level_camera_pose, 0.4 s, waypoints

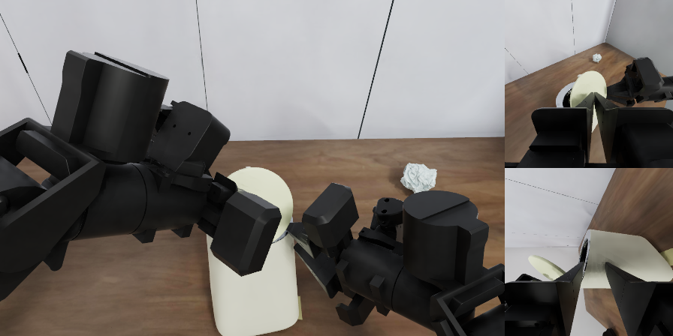R 59 397 281, -66 36 66, 34 92 -16, 33. L -16 306 274, 60 59 55, 73 -12 -67, 1. Camera 599, 0 69 72, 100 0 0
R515599320434536566534592484033 L496576319560559555573488433001

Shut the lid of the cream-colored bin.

R515600320434539564536592481032 L494587330560559555573488433000
